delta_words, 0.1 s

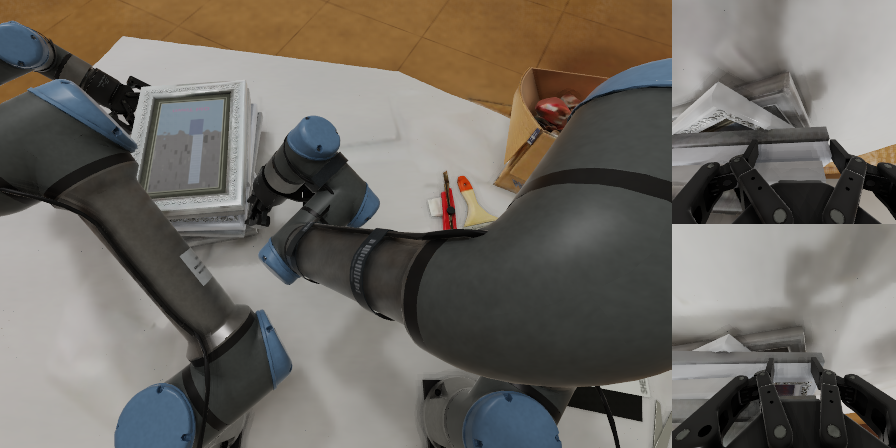R -198 670 339, -54 84 0, 1 0 -100, 50. L -476 680 616, 70 70 -10, 14 0 99, 88. Camera 754, 0 91 42, 100 0 0

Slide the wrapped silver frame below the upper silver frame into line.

R right 1 near 1 tipaway 0 L away 1 tipaway 0 close 1
